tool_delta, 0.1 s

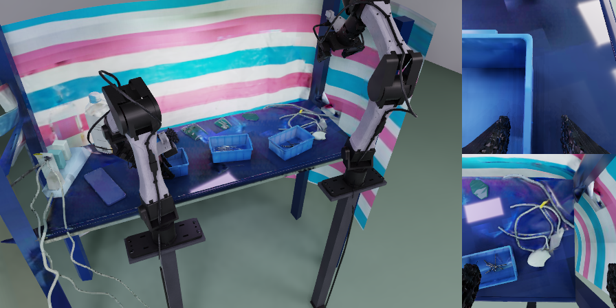R 333 531 1159, -20 86 46, 93 2 37, 94. L -193 811 901, 66 72 22, 31 1 -95, 39. Camera 842, 0 63 78, 100 -1 0

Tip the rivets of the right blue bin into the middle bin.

R500500500 L502499498500500500505
